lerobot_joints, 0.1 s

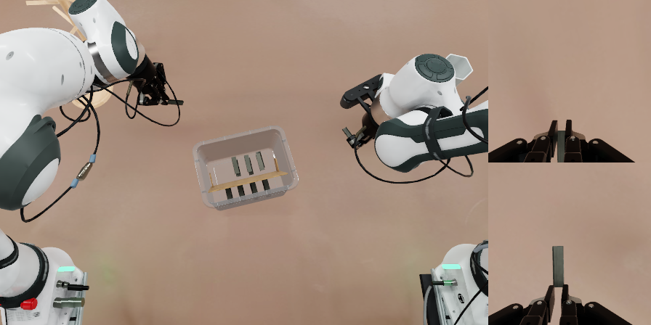R joints 46 -3 -8 -159 14 160 -5, 317 -266 97, 2 12 -99, 53 -84 -9, 13. L joints 102 -27 -128 -128 -56 135 -59, 465 251 81, -6 -26 -96, 96 -27 2, 13. Camera -93 20 1037, 36 1 -93, -1 -100 -1
{"right_j1.pos": 46.5, "right_j2.pos": -3.3, "right_j3.pos": -8.1, "right_j4.pos": -158.7, "right_j5.pos": 13.7, "right_j6.pos": 160.4, "right_j7.pos": -5.5, "right_grip.pos": 15, "left_j1.pos": 102.2, "left_j2.pos": -27.5, "left_j3.pos": -128.4, "left_j4.pos": -128.3, "left_j5.pos": -56.4, "left_j6.pos": 135.1, "left_j7.pos": -58.8, "left_grip.pos": 15}

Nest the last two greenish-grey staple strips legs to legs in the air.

{"right_j1.pos": 48.4, "right_j2.pos": -5.1, "right_j3.pos": -5.2, "right_j4.pos": -157.8, "right_j5.pos": 16.4, "right_j6.pos": 160.1, "right_j7.pos": 1.0, "right_grip.pos": 0, "left_j1.pos": 104.8, "left_j2.pos": -21.5, "left_j3.pos": -128.9, "left_j4.pos": -130.7, "left_j5.pos": -59.6, "left_j6.pos": 133.0, "left_j7.pos": -47.1, "left_grip.pos": 0}
